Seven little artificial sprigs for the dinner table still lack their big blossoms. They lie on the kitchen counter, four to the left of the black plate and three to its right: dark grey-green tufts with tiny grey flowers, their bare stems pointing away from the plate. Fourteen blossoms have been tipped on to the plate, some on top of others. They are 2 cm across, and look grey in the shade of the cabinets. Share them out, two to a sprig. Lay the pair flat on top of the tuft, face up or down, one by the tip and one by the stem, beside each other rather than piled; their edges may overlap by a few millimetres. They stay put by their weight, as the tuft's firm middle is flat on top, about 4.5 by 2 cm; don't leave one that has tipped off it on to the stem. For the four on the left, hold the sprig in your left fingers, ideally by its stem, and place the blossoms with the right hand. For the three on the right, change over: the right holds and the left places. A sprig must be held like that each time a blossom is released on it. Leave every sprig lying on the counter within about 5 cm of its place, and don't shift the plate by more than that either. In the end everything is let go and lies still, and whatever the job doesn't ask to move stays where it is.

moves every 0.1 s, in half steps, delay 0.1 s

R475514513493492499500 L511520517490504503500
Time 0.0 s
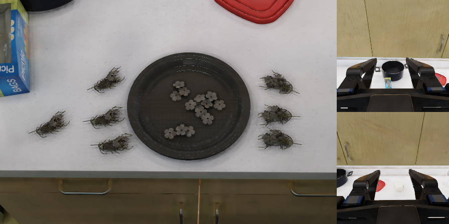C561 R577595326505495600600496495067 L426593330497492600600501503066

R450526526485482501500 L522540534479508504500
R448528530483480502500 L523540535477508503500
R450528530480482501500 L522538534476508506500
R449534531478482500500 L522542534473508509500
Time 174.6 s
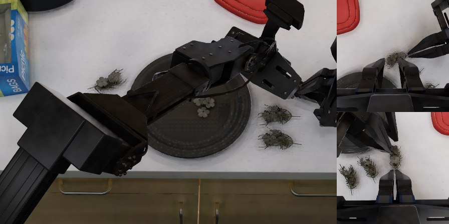C561 R552710377436567537550500587003 L542703384542581541569501427029

R500500500500500500518 L451468501499504507509
R500500500500500500513 L447484498497504508505
R502484499 L434500499497506508500
R504470498 L424506492497510511500
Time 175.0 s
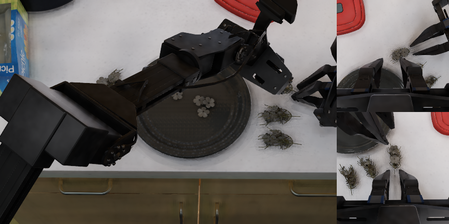C561 R552710377436567537550500587019 L535700383541583539565504424037

R504454500 L418510486495512512500
R504452500504492500500 L414510486495510512500
R502462490504484500500 L411514486497510511500
R499470485505480502500 L413516485496510509500
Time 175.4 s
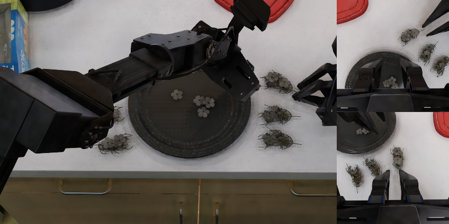C561 R551706374434568533545501589019 L521702381537586534558507419037

R502474483504478503500 L413518485496510509500
R502478483503474501500 L413518485496508509500
R504480487504474500500 L416518483497508508500
R503484496506484499500 L442512488497504504500
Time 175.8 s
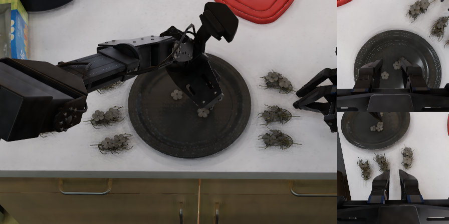C561 R550705369429567522531502595019 L507705379535589530551509414037

R503490494504482500500 L451516489496502505500
R502492490504478500500 L454520486494500505500
R503494489504476500500 L454522486494500505500
R505498493502484499500 L465514489
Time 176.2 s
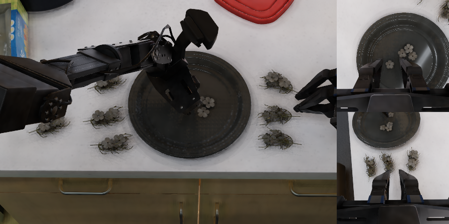C561 R550704367427567514519501598019 L500708378533590528549509413037

R504508491502482499500 L478518493
R505512488500480500500 L489522492
R502512487500480500500 L491528491
R504512495500488500500 L491526491
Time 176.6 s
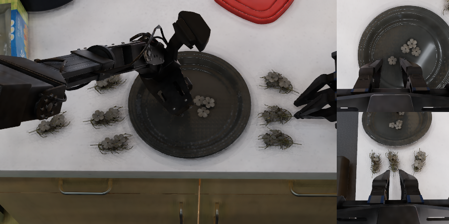C561 R549706364426567505508501600020 L498709379533590529549510414037

R505514502 L491526487
R505514504 L489526488
R505516504 L491524487
R505516506 L492524489
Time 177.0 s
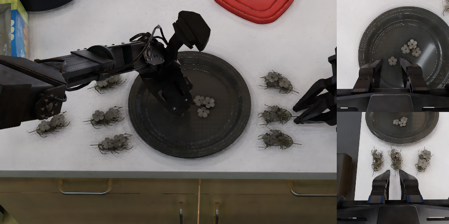C561 R549709363426567503505502600020 L498709379533590529549510414037

R506510508 L491526487
R505502506 L490522489
R505500509 L495514494
R505498506 L495506496
